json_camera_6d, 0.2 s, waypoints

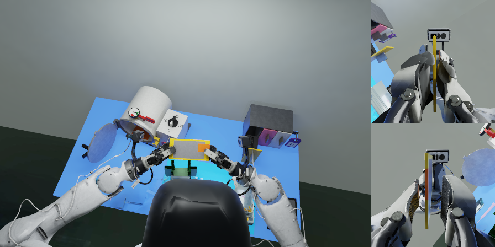R 75 100 917, -84 -54 1, 2 -2 100, 24. L -47 93 915, 89 -46 -3, -2 2 -100, 3. Camera 1167, 1 -48 -87
{"right": {"position": [0.075, 0.100, 0.917], "rotation": [0.538, -0.843, -0.029, 0.023, -0.019, 1.000], "gripper": 0.024}, "left": {"position": [-0.047, 0.093, 0.915], "rotation": [-0.458, -0.889, -0.012, -0.018, 0.022, -1.000], "gripper": 0.003}}

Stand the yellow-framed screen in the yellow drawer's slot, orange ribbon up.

{"right": {"position": [0.075, 0.100, 0.915], "rotation": [0.537, -0.843, -0.030, 0.022, -0.022, 1.000], "gripper": 0.016}, "left": {"position": [-0.047, 0.093, 0.915], "rotation": [-0.457, -0.889, -0.011, -0.018, 0.022, -1.000], "gripper": 0.000}}
